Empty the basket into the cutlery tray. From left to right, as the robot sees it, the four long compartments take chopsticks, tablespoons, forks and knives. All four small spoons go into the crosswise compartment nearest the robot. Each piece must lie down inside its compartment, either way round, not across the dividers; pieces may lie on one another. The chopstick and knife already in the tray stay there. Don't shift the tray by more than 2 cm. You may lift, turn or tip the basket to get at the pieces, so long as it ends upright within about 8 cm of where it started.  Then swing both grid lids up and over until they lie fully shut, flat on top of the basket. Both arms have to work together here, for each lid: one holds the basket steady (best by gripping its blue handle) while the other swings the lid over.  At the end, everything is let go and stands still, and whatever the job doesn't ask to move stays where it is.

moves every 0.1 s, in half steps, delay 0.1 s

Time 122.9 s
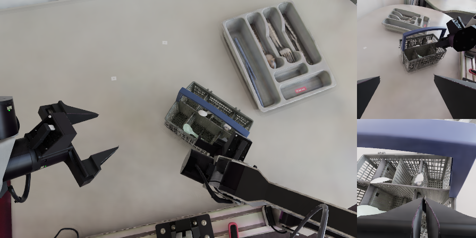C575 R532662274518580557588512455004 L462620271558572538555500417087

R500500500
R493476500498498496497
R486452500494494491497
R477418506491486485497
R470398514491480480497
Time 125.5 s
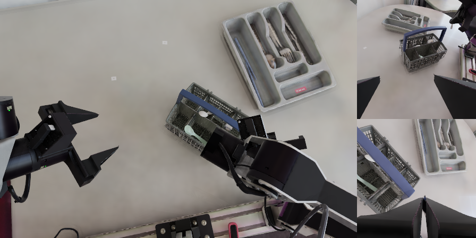C575 R550636271533584542588456517004 L462620271558572538555500417087

R542514556490486493497
R545516560490488493497
R530512538495496497497
R530516538493494496497
R536522547488484490497
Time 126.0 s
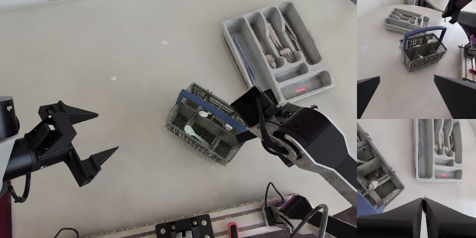C575 R559638283533585540582453532004 L462620271558572538555500417087

R546524558488486490497
R529518536492494495497
R532522532492494495497
R539528542489484491497
R549532546489486491497
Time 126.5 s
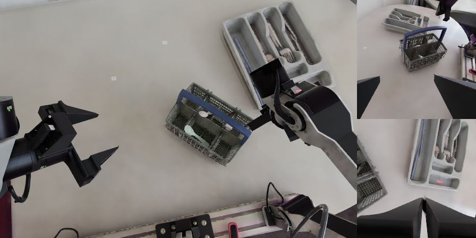C575 R568642294535586538572449547004 L462620271558572538555500417087

R549538539487484491497
R552540538486482489497
R548538533486486489497
R548542533486486489497
R549546534486482489497
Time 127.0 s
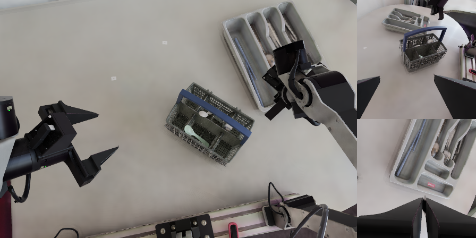C575 R580649304539586534557449564004 L462620271558572538555500417087

R547546530488484490497
R545550529487486491497
R546552532486484489497
R544552531486484489497
R541556529488484490497
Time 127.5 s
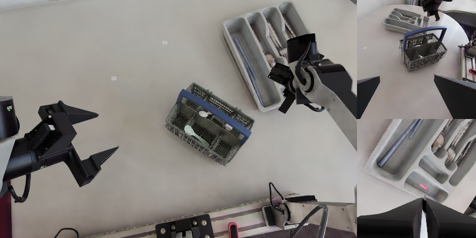C575 R592660313542585531540452578004 L462620271558572538555500417087

R541560529488484490497
R539562525488486490497
R525544514490492493497
R516540505493496496497
R509538504
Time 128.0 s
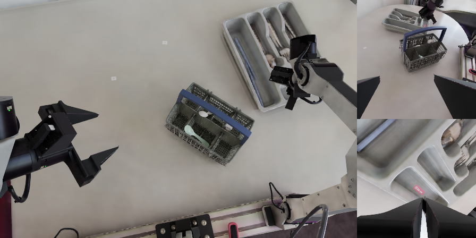C575 R598670318544585529527456586004 L462620271558572538555500417087

R511538502499498497497
R509536497
R507528497498500496497
R506522499
R504520500497498498497
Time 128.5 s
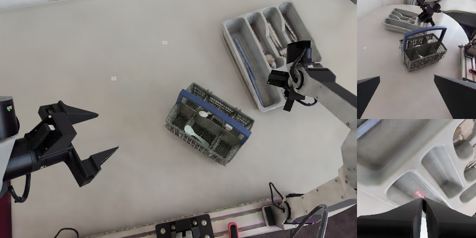C575 R600677319545584529525456586004 L462620271558572538555500417087

R504518500
R506518499
R506518499
R504514498
R502508497
